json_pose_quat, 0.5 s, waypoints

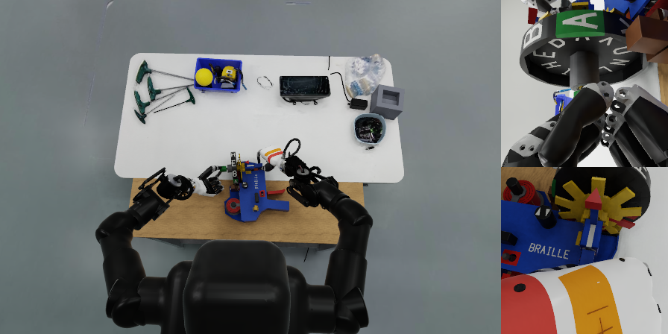R 466 -50 71, -23 60 -77, 94 33 -3, 15, tips -40 131 183, -44 171 202, -46 125 145, -65 132 133, -87 137 128. L 445 102 68, 82 -54 -20, -25 -2 -97, 21, tips 36 109 196, 39 166 208, 41 119 149, 61 124 139, 84 127 136. Camera 79 -25 1306, 29 1 -96, 4 -100 0
{"right": {"position": [0.466, -0.050, 0.071], "rotation": [0.287, -0.550, -0.762, -0.185], "gripper": 0.015, "thumb": [-0.040, 0.131, 0.183], "index": [-0.044, 0.171, 0.202], "middle": [-0.046, 0.125, 0.145], "ring": [-0.065, 0.132, 0.133], "little": [-0.087, 0.137, 0.128]}, "left": {"position": [0.445, 0.102, 0.068], "rotation": [0.253, -0.420, 0.651, -0.580], "gripper": 0.021, "thumb": [0.036, 0.109, 0.196], "index": [0.039, 0.166, 0.208], "middle": [0.041, 0.119, 0.149], "ring": [0.061, 0.124, 0.139], "little": [0.084, 0.127, 0.136]}}

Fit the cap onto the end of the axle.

{"right": {"rotation": [0.287, -0.553, -0.759, -0.187], "gripper": 0.000, "index": [-0.044, 0.170, 0.202]}, "left": {"position": [0.446, 0.093, 0.068], "rotation": [0.253, -0.420, 0.650, -0.580], "gripper": 0.000}}
